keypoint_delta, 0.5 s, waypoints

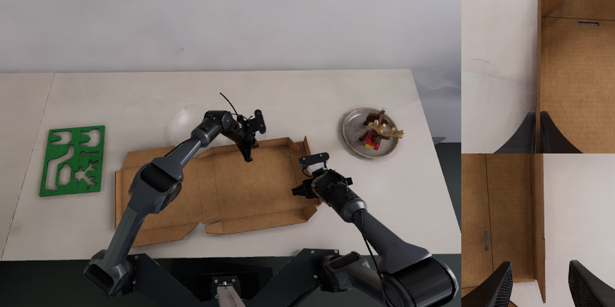R 271 861 235, 20 95 25, 96 -24 13, 46. L 84 919 400, 53 85 3, 15 -5 -99, 3. Camera 956, 0 93 37, 100 0 0

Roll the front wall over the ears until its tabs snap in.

R523483420408493500500513515 L497497502498500505500499496
